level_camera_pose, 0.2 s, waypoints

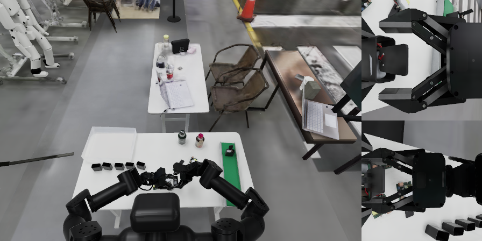R -1 1166 450, -63 77 -7, -10 1 100, 75. L -11 1200 450, 85 52 9, 10 0 -99, 56. Camera 1307, 2 78 62, 100 -3 0
R500792362437577493490501600075 L497800362585552509510500401056

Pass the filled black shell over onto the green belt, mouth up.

R500792363437577493491501600035 L497800362585552509510500401015
